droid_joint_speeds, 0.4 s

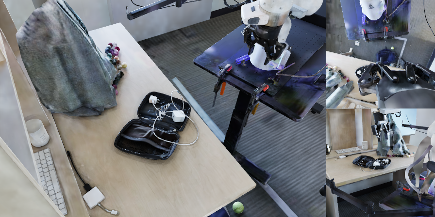R joints 3 -28 10 -147 4 110 14, 331 81 304, -17 -4 -98, 8 99 -6, 64. Camera 1096 345 877, -48 -45 -75, -68 73 0

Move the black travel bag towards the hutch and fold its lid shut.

[0.04, 0.30, -0.03, 0.11, -0.21, 0.25, -0.59, 0.66]
